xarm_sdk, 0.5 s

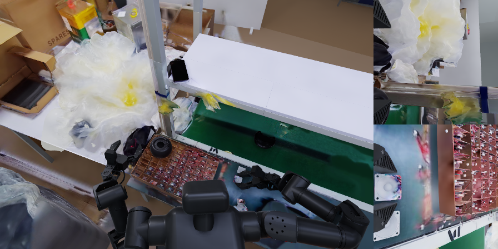R 320 -252 28, 32 60 -73, 89 -46 1, 51. L 485 337 250, 93 -26 -26, -28 -96 -3, 108. Camera -156 47 1299, 57 -1 -82, -5 -100 -2
right.set_servo_cartesian([320.4, -251.6, 27.7, 179.1, -43.2, 63.1])
right.set_gripper_position(406)
left.set_servo_cartesian([485.1, 337.0, 250.2, -173.7, -74.9, -22.1])
left.set_gripper_position(850)

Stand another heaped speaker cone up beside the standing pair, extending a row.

right.set_servo_cartesian([298.6, -261.4, 61.7, 173.9, -40.5, 73.3])
